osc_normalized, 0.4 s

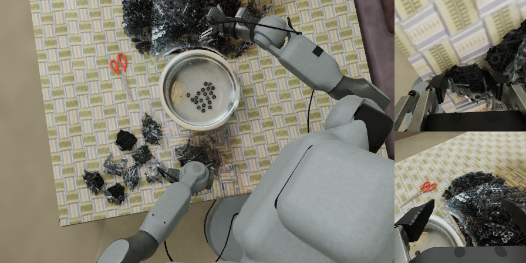R 538 -362 257, 82 13 -56, 15 -99 -1, 100. L 231 92 17, -3 5 -100, 40 -92 -6, 53. Camera 216 101 1482, 8 -13 -99, -82 -58 1

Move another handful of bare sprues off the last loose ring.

[0.000, 0.000, 0.000, 0.000, 0.000, 0.000, -1.00, 0.002, 0.005, 0.085, 0.000, 0.000, 0.000, 0.22]
